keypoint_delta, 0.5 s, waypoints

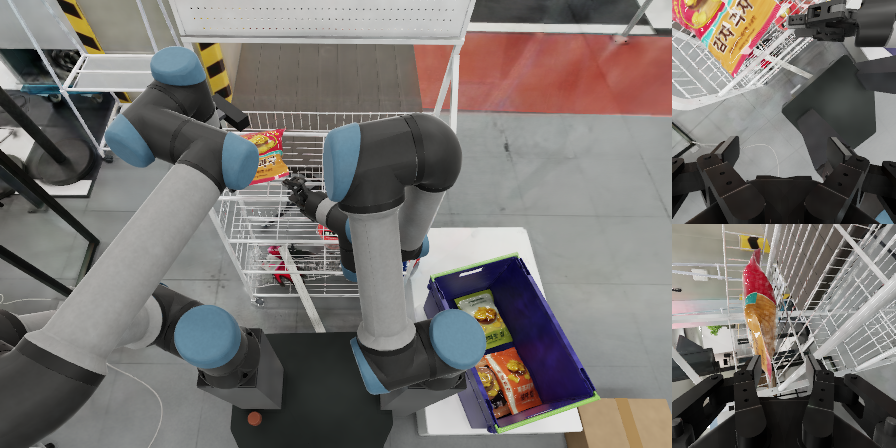R -109 922 621, -65 40 65, 27 92 -29, 46. L -243 720 521, 0 100 -2, 75 -1 -66, 85. Camera 1024, 1 87 49, 100 -2 0

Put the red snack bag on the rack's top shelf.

R506496495498495501500504499 L500500500
